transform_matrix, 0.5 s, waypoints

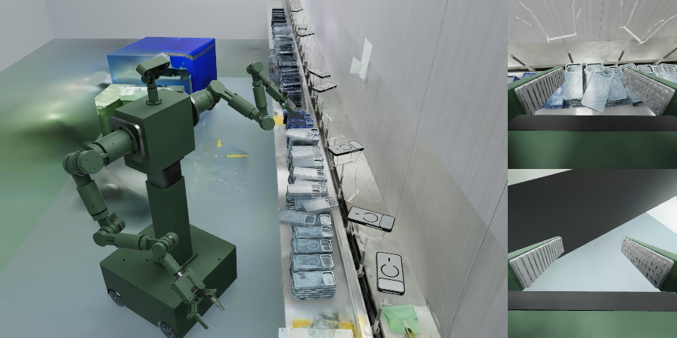R 676 -413 -29, 75 0 -66, 0 -100 0, 85. L 376 742 322, 63 34 -70, 47 -88 0, 85. Base. Head 0 28. Camera 1345 -1170 1293, -46 71 -54, 84 55 0
right matrix: 0.664 -0.004 0.748 0.676 -0.006 -1.000 -0.001 -0.413 0.748 -0.004 -0.664 -0.029; gripper: 0.085
left matrix: 0.613 0.474 0.632 0.376 0.328 -0.881 0.342 0.742 0.719 -0.002 -0.695 0.322; gripper: 0.085
base: 0.000 0.000 0.000
head: 0.000 0.492

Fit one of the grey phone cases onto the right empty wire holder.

left matrix: 0.617 0.480 0.624 0.376 0.330 -0.878 0.348 0.742 0.714 -0.008 -0.700 0.322
base: 0.004 0.000 -0.011
